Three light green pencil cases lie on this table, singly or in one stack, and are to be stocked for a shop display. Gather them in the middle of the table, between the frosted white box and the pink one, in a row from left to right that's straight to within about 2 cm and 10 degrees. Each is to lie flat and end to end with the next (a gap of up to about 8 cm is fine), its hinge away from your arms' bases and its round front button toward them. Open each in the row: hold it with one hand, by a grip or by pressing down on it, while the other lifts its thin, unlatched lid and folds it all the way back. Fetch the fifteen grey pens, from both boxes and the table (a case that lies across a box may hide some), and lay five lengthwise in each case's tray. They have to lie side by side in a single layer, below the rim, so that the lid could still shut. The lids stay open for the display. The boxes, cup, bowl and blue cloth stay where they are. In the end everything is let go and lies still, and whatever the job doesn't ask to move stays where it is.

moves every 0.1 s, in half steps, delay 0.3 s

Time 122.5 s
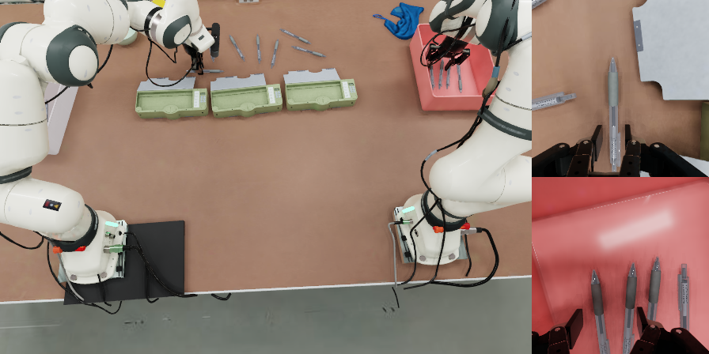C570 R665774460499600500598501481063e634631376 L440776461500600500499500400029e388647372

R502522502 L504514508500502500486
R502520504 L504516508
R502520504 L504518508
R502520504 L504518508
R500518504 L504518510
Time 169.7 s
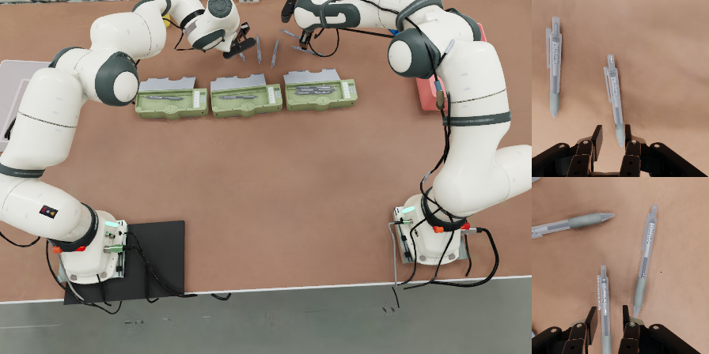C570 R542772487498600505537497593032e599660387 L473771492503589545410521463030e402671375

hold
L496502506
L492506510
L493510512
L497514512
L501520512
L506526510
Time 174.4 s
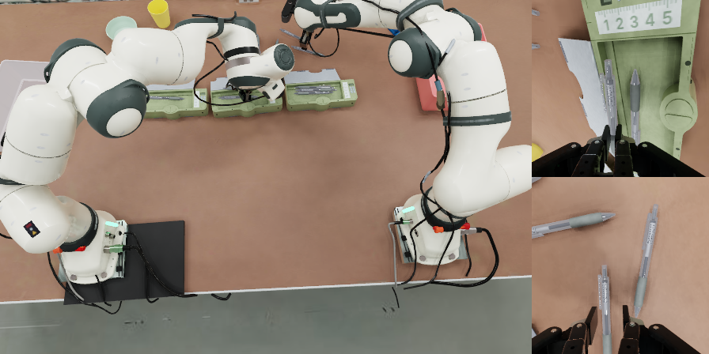C570 R542772487498600504537497593032e599660387 L477762429459585533501537407010e421643347

L482494463500486500490
L483496473498488500490
L483498479498488500490
L483500483498490498490
L485504485498490498490
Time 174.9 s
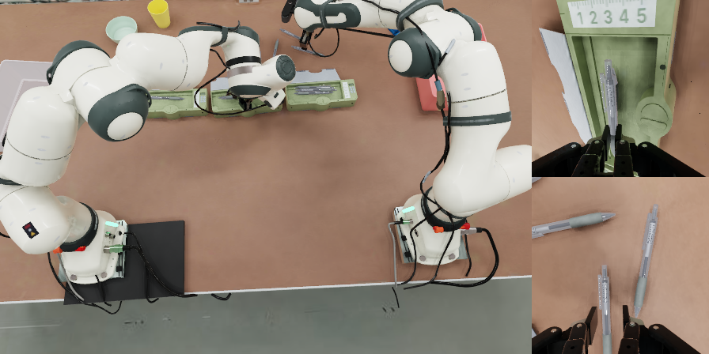C570 R542772487498600504537497593032e599660387 L476766424457584532507538408010e422643346

L487504485498490498490
L491498486498492498490
L493494486498492498490
L493494488498492498490
L493494488498492498490
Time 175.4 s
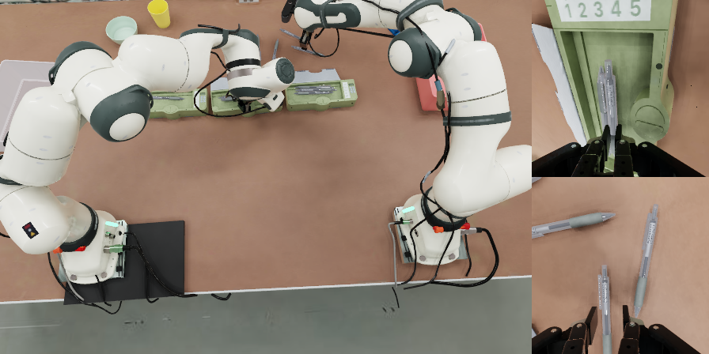C570 R542772487498600504537497593032e599660387 L475768424456584531508538408010e423644346

L493494488498492498490
L493494488498492498490
L493494488498494498490
L493494490
L494492494
L496490496
L496488496
L496488496
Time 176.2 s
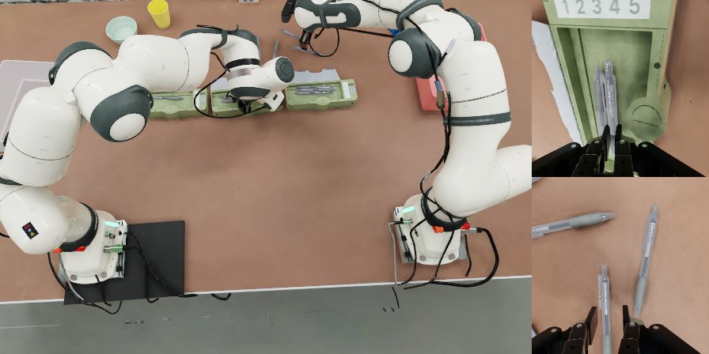C570 R542772487498600504537497593032e599660387 L475768423456585529511537408010e423644346

L496490496
L498492498
hold
hold
hold
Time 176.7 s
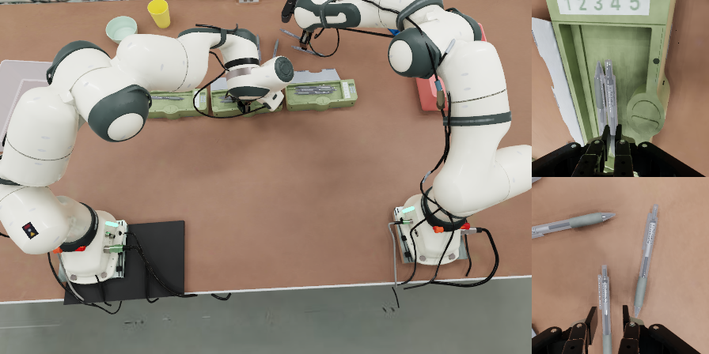C570 R542772487498600504537497593032e599660387 L474767422456585529511537408010e422643346

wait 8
R502502492496500498500 L504506502
R503506484492500496500 L506510504500498500490
R501516486492500496500 L504512506500498500514
R498524492494500496500 L504514508500498500512
R494526498 L503512512500498500512
R492530502 L505512516
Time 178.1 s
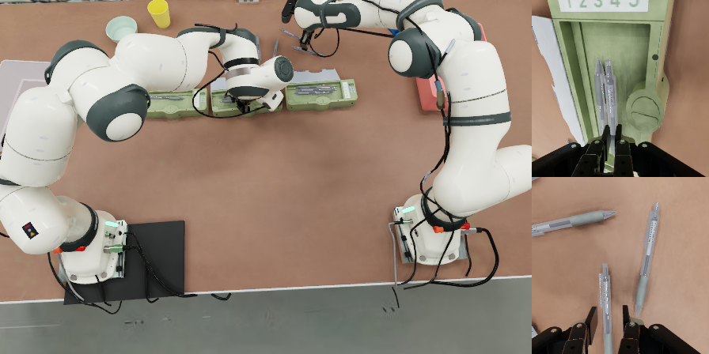C570 R542773486498600503537498593032e599660387 L474767422456585529511537408010e422642345

R494526506 L507510522
R494522508 L509510526
R493516512500500500482 L509510530
R493514512500500500482 L508510532
R493516514500500500483 L508510534
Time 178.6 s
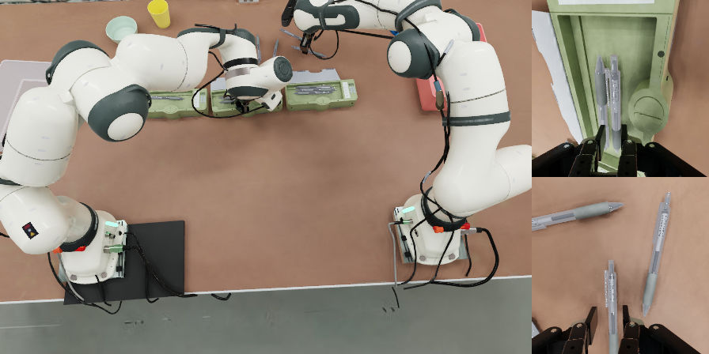C570 R543775484499600501537499593032e599661388 L473767423455584529511537408022e422643346

R493518514 L508508536
R493520512 L509508530
R493518512 L509508522
R493514512 L513494513
R491512512 L518482507
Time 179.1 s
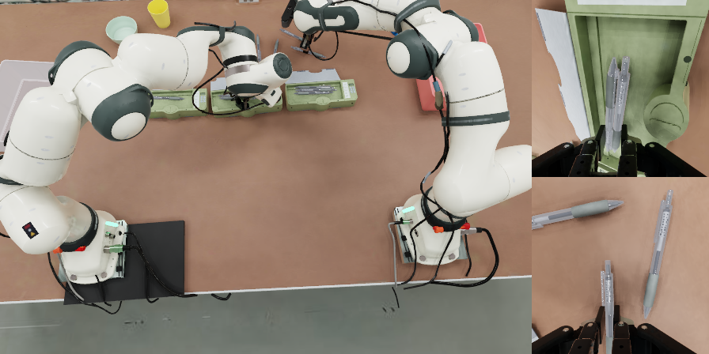C570 R543777484499600501537500593013e599662388 L473768427455584529513539409022e423644347

R494514510500498500486 L520462503
R494516508500498500486 L520448499
R494516508500500500487 L518448495
R494492502500500500490 L488446491496500498500
R494470498500500500490 L460446490496496496500
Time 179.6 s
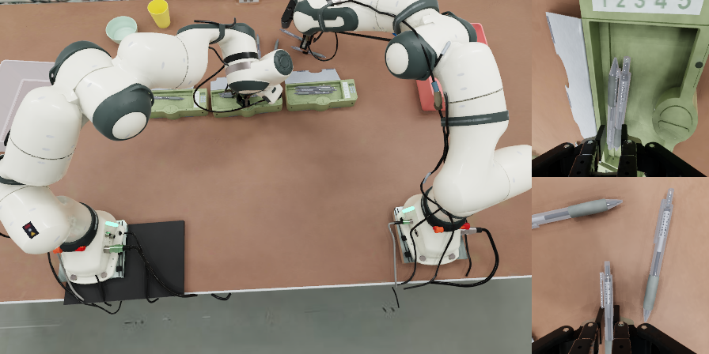C570 R543778485499600501537500593011e598663388 L474766428455584530513539409022e422644347

R494470498500500500490 L456462490496498496500
R494472498 L461476488
R496478496 L477488489
R498484492 L491498490
R500488490 L498502492
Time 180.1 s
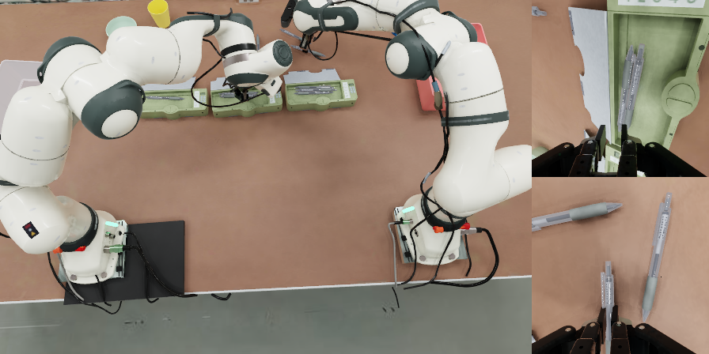C570 R542776485499600501537499593010e598663388 L472757428455584529515540409022e420640345

R500488490 L500502494
R500488492 L500500496
R500490494 L498498498
R500494496 L500496498
R502500496
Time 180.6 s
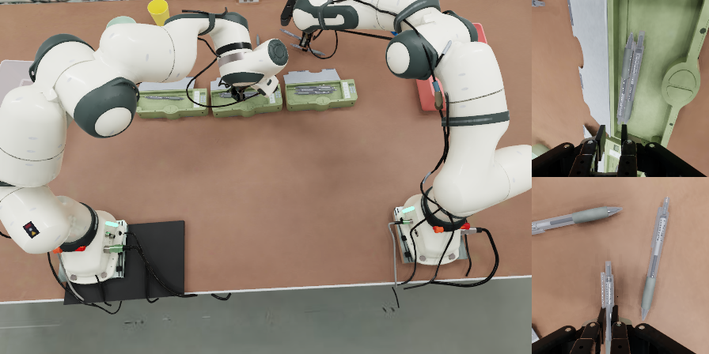C570 R542775485499600501536499593010e598662388 L470757427456585529515539409022e418637345

R502504496
R502504496
hold
hold
hold
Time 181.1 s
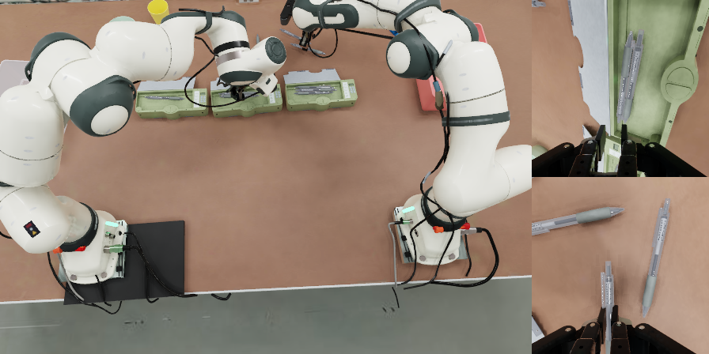C570 R542774485499600501536500593010e598661388 L469756427457586528515538409022e417636345

hold
hold
hold
hold
hold
R499484484500494500490 L470498499502494498500
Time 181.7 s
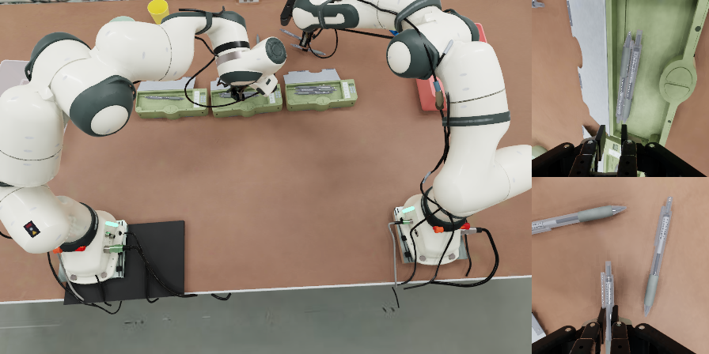C570 R542774484499600500536500593010e598660387 L470756427457586528515538409022e417636345

R498468462500490500490 L440494497502490494500
R499450444500484500490 L414488494504486492500
R501454448500484500490 L424484492504486492500
R503458434500480498490 L416478488504486492500
R506466424500476498490 L415478484506484490500
R506472414498474500490 L405480479507482488500
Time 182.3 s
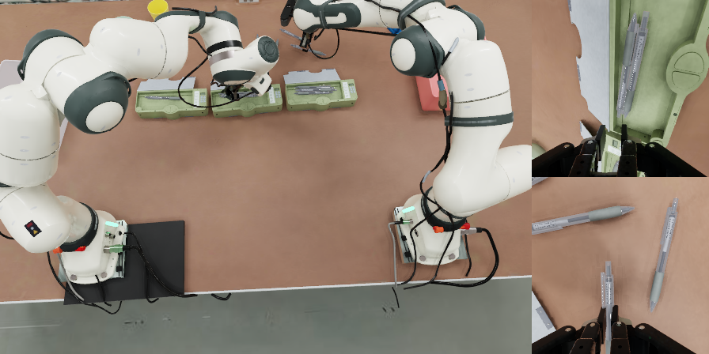C570 R541771481499600501535500594010e599656386 L463757427457586527518537409022e414634345

R507478430500478500490 L423484482506486490500
R508476428500476500490 L417484482506484490540
R508476426502474500490 L415482482506484490540
R506474418502472500490 L407482481508482490540
R505478434502476498490 L425484484506486492527
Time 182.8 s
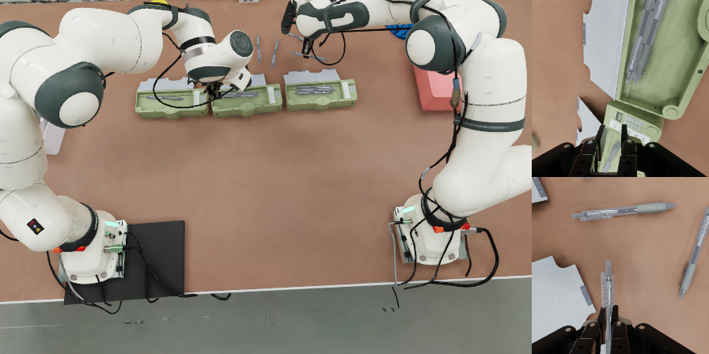C570 R541765468499600500526501596010e601643380 L448755426459588524526537411023e406626342

R505474432502476498490 L421482486506486492513
R503472432502474498490 L419480486508484492500
R502472426502472500490 L409482487508482490500
R503476444504476500490 L424482488508486492500
R503474440504476500490 L420482488508486492500
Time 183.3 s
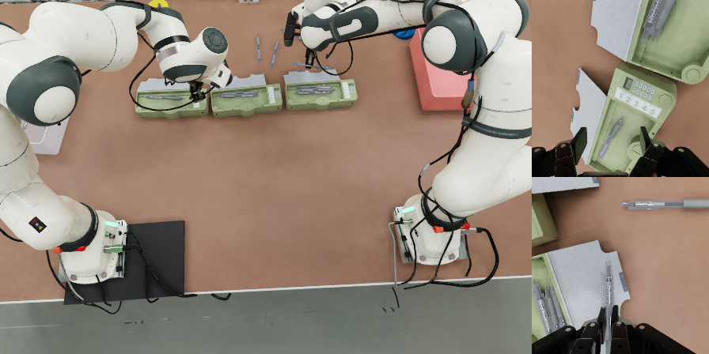C570 R542762452499600498516502599010e604632372 L433754424462590521536536414064e397619339

R503474436504474500490 L418480488508486492500
R500472426504472500490 L409480487508484492500
R499476444504476500490 L426480490508488494500
R498484458504480500490 L420480492508488494500
R497492472504482500490 L418478492508488494500
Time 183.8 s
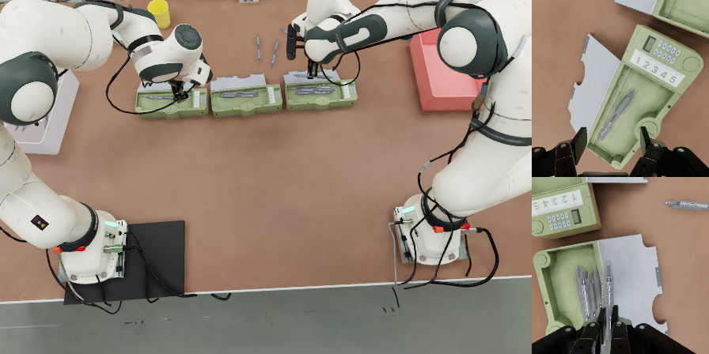C570 R543760438499600498505502600010e607625366 L418753422464591519546535418064e390615335

R495502478504484500490 L408478491508486492500
R491502488504486502490 L424480494508490494500
R489502489504486502490 L420480492508490494500
R488500491504486502490 L418478492508490494500
R489498489504484500490 L408478491508488494500
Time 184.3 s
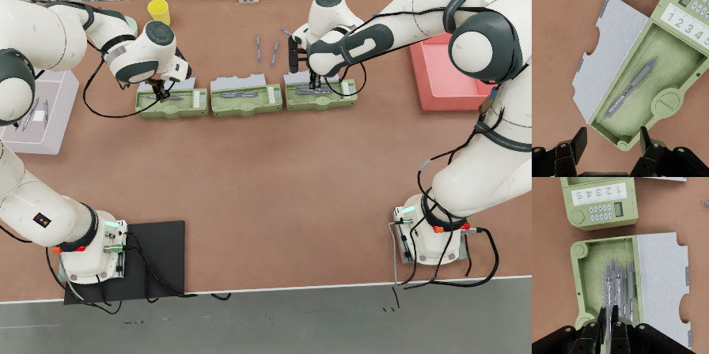C570 R544760430500600498500502600010e608621361 L405752421466593517554534423064e384612332

R488494495504486500490 L424480494506492496500
R488496501506486500490 L420480492506492496500
R488498507506488500490 L418478492506492496500
R488502509506488500490 L408478491506490494500
R487500513506488500490 L426480494506494496500
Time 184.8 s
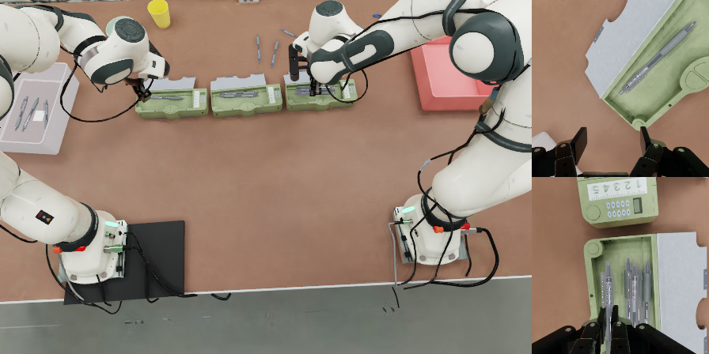C570 R544763425499600497498503600010e608621360 L390750419469594515563532429064e377609328

R485500515506488500490 L422478492506492496500
R485502519506488500490 L418478492506492496500
R485504521506488500490 L410478492506490496500
R485504521506488500490 L426480492504492496500
R485504521506488498490 L422480492504492496500
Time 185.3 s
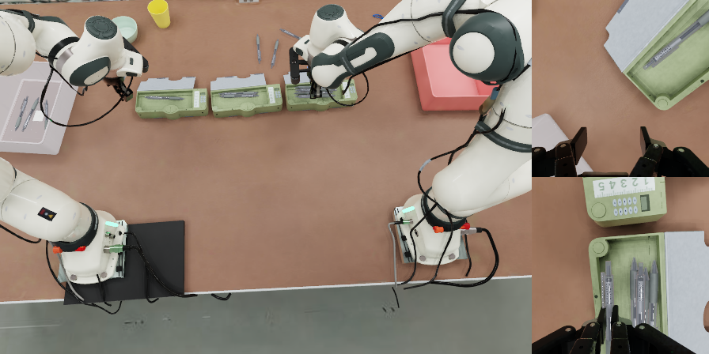C570 R544764423499600497498503600010e608621360 L376749418471595514569531435064e372608324

R485504523506488498490 L420480492504492496500
R483506523506490500490 L412480490504488494500
R483504523504490500490 L430482493504492494500
R483504523504490500490 L428482490504490494500
R483504525504490500490 L426482488504488492500
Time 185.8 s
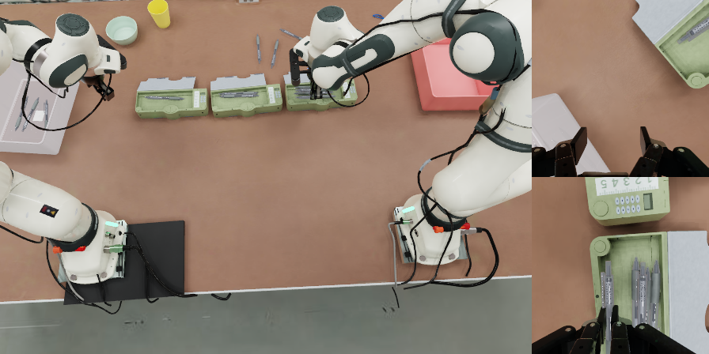C570 R544765423499600497497503600010e608621360 L360747417472595512575529441064e367607321

R483504525504490500490 L418482488502486492500
R483504523504492500490 L434482491502490494500
R483504519502494500490 L430482491502490494500
R485506515 L428482492502488492500
R488504507 L418482492502486492500
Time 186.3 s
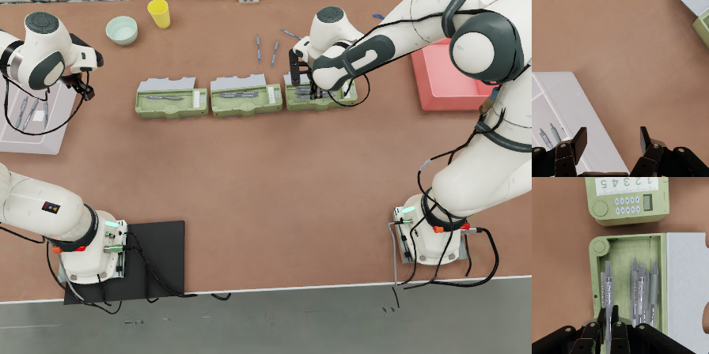C570 R544765424499600499494501600010e608621361 L343746415475596510581527448064e364606319

R494504502 L432482497504490494500
L426480500504488496500
R502496496 L422478502502488494500
R504494496 L412478502502486494500
R506494496 L424480504502488496500
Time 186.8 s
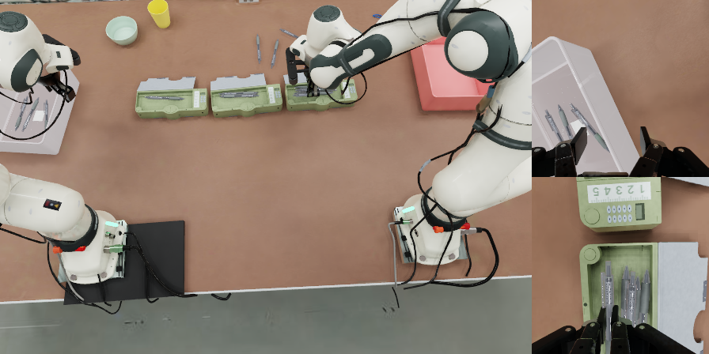C570 R542766426498600499492501600010e607623363 L330745412478597509586524455064e361606317

R506494496 L420482504500488498500
R506494498 L416484506500488498500
R504494498 L406484505498486498500
R504494498 L418488506498488500500
R504494498 L414494504496488500500
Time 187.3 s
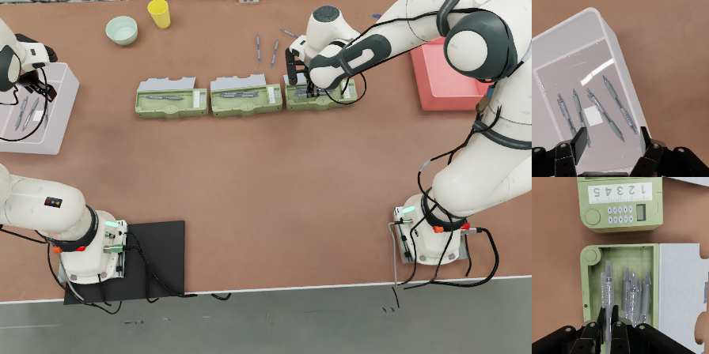C570 R542766426499600499492501600010e607623363 L317743410482598509590520463064e359606317

R504494498 L410498504494486498500
R504494498 L400498501494484498500
R504494498 L414498504492488500500
R502496498 L418518504492488500500
L422538506492486500500
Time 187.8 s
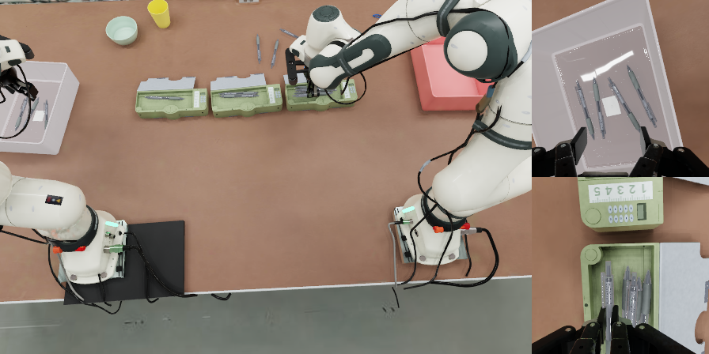C570 R542766426499600499492501600010e607623363 L303741409485598509594517471064e357607320

R502500496 L418554504492484498500
R502502496 L430546507494490502500
R502502496 L443560511494490502500
R502502496 L463572518496488502500
R502502496 L475584519496488500500
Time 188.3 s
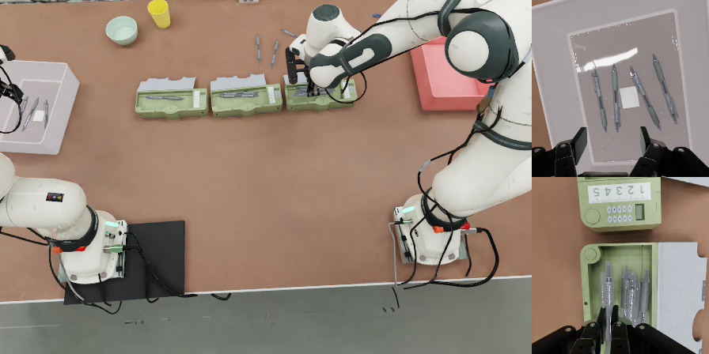C570 R542765426499600499492501600010e607622362 L292746407487599506597514479064e356610328

L477572519496490500500
L477568517496494502500
L479558519
L483550519500498502500
L485542517
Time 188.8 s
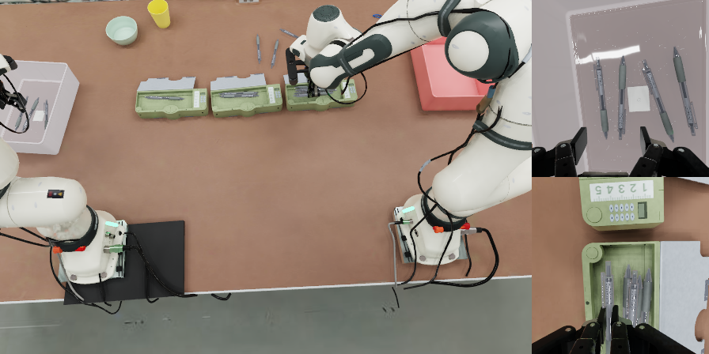C570 R542766426499600499492501600010e607622362 L287758406489599503598512487064e355615340

L487536517
L487528517500500502500
L487524517
L487522517500500502500
L489524517
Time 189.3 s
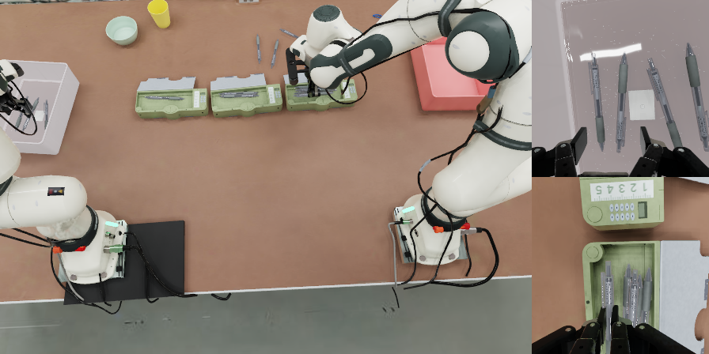C570 R543765426499600499492501600010e607622362 L287767407488599502599512489064e353620347

L489524517
L489520517500500500500
L487514517
L487508517
L487504515
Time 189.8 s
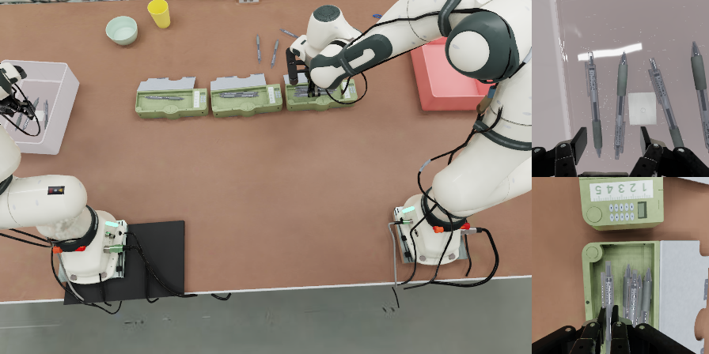C570 R542765426499600499492501600010e607622362 L287770407488599501599512490064e353621350

L491504516
L491504516
L493504514
L496506508
L498504504
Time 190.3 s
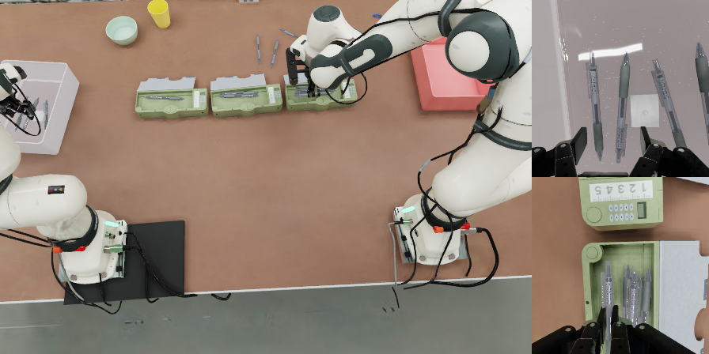C570 R542765426499600499493501600010e607622362 L286771407489599502599512490064e352622351

hold
hold
L502498498
L502496498
L502496498
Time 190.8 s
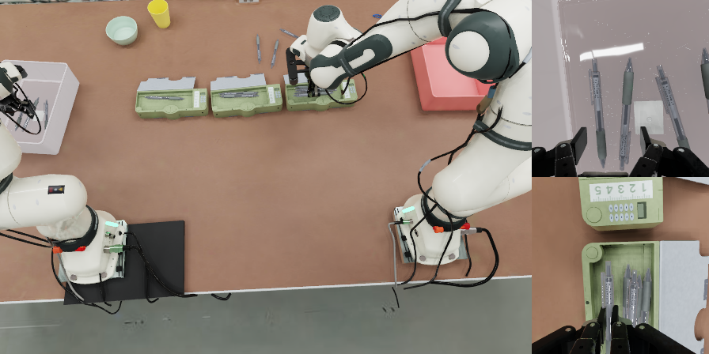C570 R542765426499600499493501600010e607622362 L285772409488599502599512489064e352624352

L502496498
L504496498
L502496498
L502496498
L502496498
L502496498
L502496498
L502496498
L502496498
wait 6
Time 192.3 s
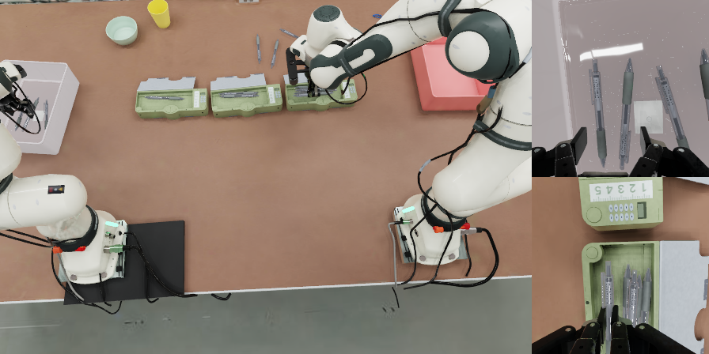C570 R542765426499600499493501600010e607622362 L285772409488599502599512489064e352623352

R482486499502500500490 L496506500500502502500
R464470498504498500490 L490512504500504502500
R436466497510498500490 L488516503
R414462498514498501490 L490520506
R408468499516498501490 L490524507
R408476503518496499490 L492524510
R409484510520496499490 L492526510
R407490515520496499490 L489526511
R403496517520496499490 L489526511
